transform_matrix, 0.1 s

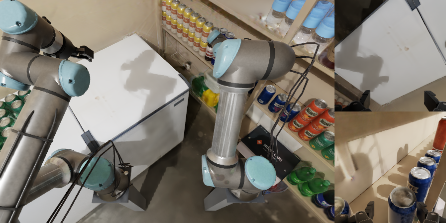R 603 -441 146, -27 -77 -57, -95 33 1, 71. L 372 371 470, 50 2 -87, -1 100 1, 87. Camera -179 22 977, 52 2 -85, 0 -100 -2
right matrix: -0.182 -0.945 -0.271 0.603 -0.545 0.326 -0.773 -0.441 0.819 0.007 -0.574 0.146; gripper: 0.071
left matrix: -0.869 -0.014 0.495 0.372 -0.006 1.000 0.018 0.371 -0.495 0.012 -0.869 0.470; gripper: 0.087

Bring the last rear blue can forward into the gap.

right matrix: -0.176 -0.949 -0.261 0.604 -0.550 0.315 -0.774 -0.441 0.817 0.007 -0.577 0.147; gripper: 0.070
